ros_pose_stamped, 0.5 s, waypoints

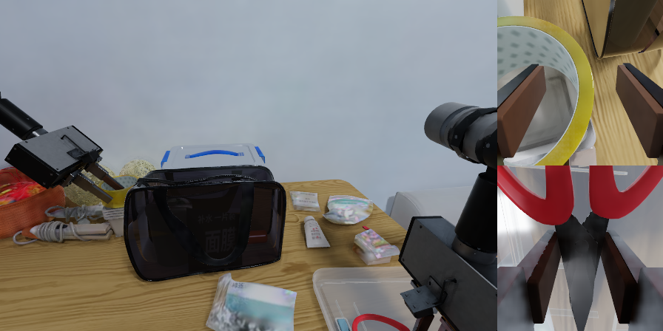R 339 -256 27, 1 0 -100, 100 7 1, 23. L 571 308 129, 0 -70 -71, -100 0 0, 40. Base. Camera 119 1 389, 92 1 -39, 2 -100 1
right_pose: {position: {x: 0.3388, y: -0.2564, z: 0.0272}, orientation: {x: 0.683, y: 0.730, z: 0.002, w: 0.002}}
right_gripper: {position: 0.0228}
left_pose: {position: {x: 0.5710, y: 0.3085, z: 0.1293}, orientation: {x: 0.656, y: -0.653, z: 0.267, w: 0.269}}
left_gripper: {position: 0.0396}
base: {forward: 0.0000, left: 0.0000, turn_left: 0.000}

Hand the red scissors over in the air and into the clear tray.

right_pose: {position: {x: 0.3391, y: -0.2564, z: 0.0238}, orientation: {x: 0.682, y: 0.732, z: -0.001, w: 0.000}}
right_gripper: {position: 0.0000}
left_pose: {position: {x: 0.5710, y: 0.3054, z: 0.1253}, orientation: {x: 0.656, y: -0.652, z: 0.267, w: 0.269}}
left_gripper: {position: 0.0394}
base: {forward: 0.0000, left: 0.0000, turn_left: 0.001}
